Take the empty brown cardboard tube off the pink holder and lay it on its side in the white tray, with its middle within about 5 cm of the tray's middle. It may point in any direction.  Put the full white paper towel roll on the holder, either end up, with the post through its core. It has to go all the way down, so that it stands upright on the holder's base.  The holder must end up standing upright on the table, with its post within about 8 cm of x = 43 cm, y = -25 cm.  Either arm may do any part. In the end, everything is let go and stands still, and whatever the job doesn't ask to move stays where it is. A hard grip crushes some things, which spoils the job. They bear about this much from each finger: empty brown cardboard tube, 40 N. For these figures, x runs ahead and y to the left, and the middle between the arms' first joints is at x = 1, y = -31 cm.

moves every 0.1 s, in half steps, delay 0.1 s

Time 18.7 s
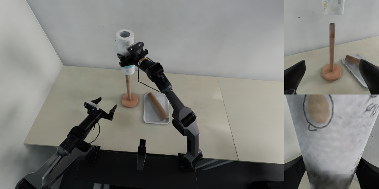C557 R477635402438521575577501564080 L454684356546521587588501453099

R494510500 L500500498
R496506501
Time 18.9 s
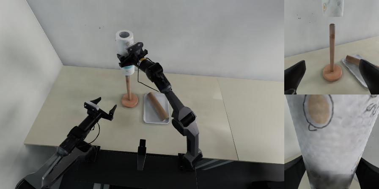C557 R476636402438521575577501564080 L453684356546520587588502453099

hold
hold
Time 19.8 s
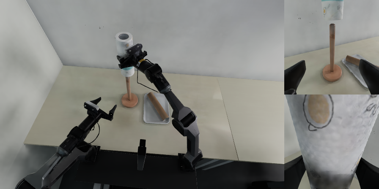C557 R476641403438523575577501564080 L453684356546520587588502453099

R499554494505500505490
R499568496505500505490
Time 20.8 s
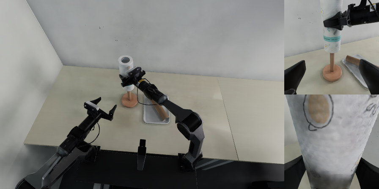C557 R476678402437521575577501564080 L453684356546520587588502453099

R499606504
R499608502
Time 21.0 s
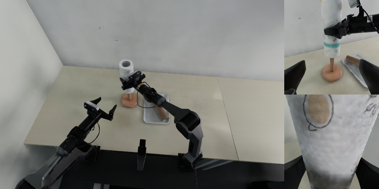C557 R475687402438521575577501564080 L453684356546520587588502453099

R499606502
R498604500
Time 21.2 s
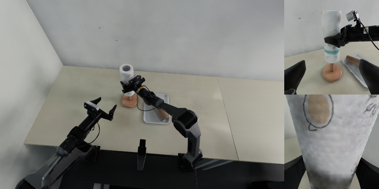C557 R475696402438522575577501564080 L453684356546520587588502453099

R500594500
R500588500
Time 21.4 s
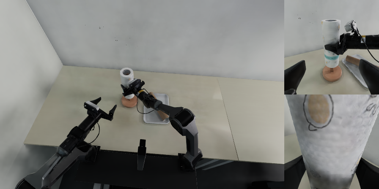C557 R475705402438522575577501564080 L453684356546520587588502453099

R500572500
R502560500
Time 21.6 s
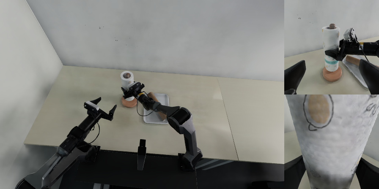C557 R475712403438522575577501564080 L453684356546520587588502453099

R501544498
R501532498
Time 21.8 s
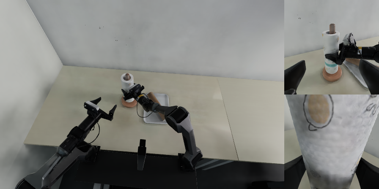C557 R475716403438521575577501564080 L453684356546520587588502453099

R501520498
R503512495
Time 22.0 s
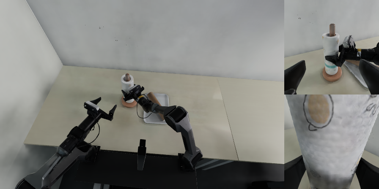C557 R475717403438521575577501564080 L453684356546520587588502453099

R503508495
R503506495
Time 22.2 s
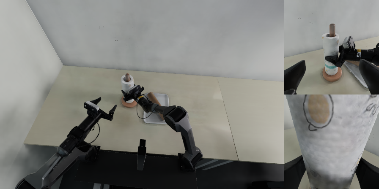C557 R475717403438521575577501564080 L453684356546520587588502453099

R503506497
R503506497
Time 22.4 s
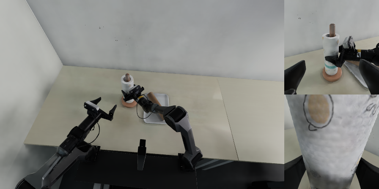C557 R475717403438521575577501564080 L453684356546520587588502453099

R503506497
R503504497
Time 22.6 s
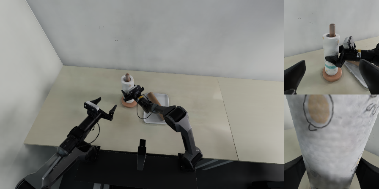C557 R475718403438520575577501564080 L453684356546520587588502453099

R502504500
R502504500
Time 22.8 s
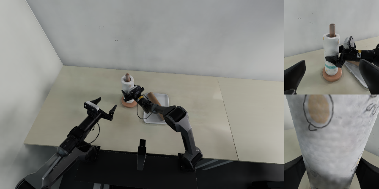C557 R475718402438520576577501564080 L453684356546520587588502453099

R502504500
R502504500
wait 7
R500502498498500500521
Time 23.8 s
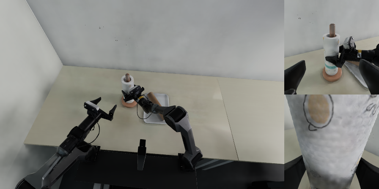C557 R475718402438520576577501564080 L453684356546520587588502453099

R500502500498500500521
R500502500498500500517
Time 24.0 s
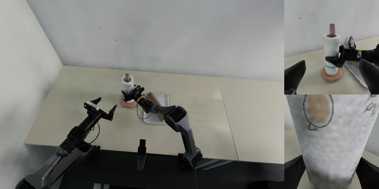C557 R475718402438520575577501564097 L453684356546520587588502453099

hold
hold
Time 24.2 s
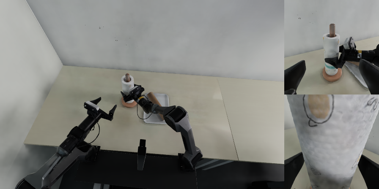C557 R475718402438521575577502564099 L453684356546520587588502453099

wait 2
R506490492
R514482482
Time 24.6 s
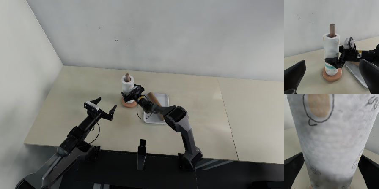C557 R476718402438521575577502564099 L453684356546520587588502453099

R536464456
R552446437
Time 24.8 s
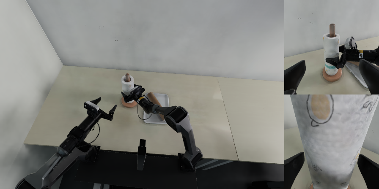C557 R478717399438522575577502564099 L453684356546520587588502453099

R559436430
R557434432
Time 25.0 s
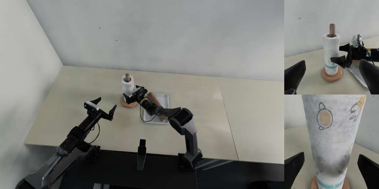C557 R483712393438522575577502564099 L453684356546520587588502453099

R541452450
R529468466
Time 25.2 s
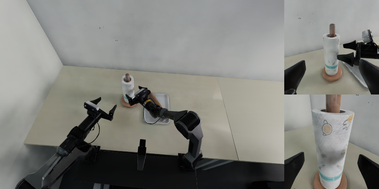C557 R487706388438521575577502564099 L453684356546520587588502453099

R515486484
R506494492
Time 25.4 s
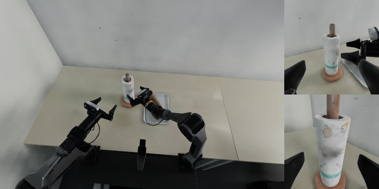C557 R488705387437520575577502564099 L453684356546520587588502453099

R501498498
hold
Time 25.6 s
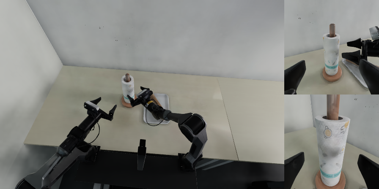C557 R489705386437520575577502564099 L453684356546520587588502453099

hold
hold
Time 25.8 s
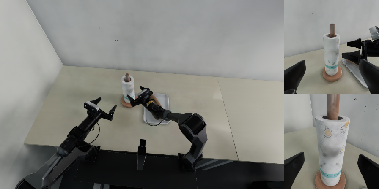C557 R489705386437520575577502564099 L453684356546520587588502453099

hold
hold
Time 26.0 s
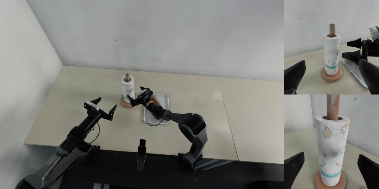C557 R489705386437520575577502564099 L453684356546520587588502453099

hold
hold
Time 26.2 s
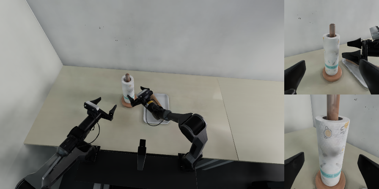C557 R489705386437520575577502564099 L453684356546520587588502453099

hold
hold
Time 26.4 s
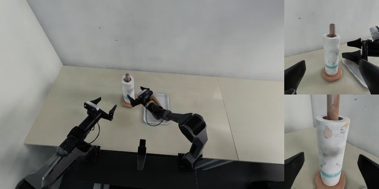C557 R489705386437520575577502564099 L453684356546520587588502453099

hold
hold
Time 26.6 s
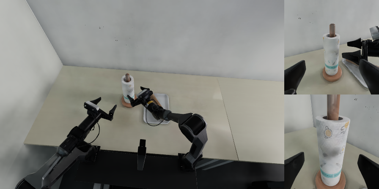C557 R489705386437520575577502564099 L453684356546520587588502453099

done
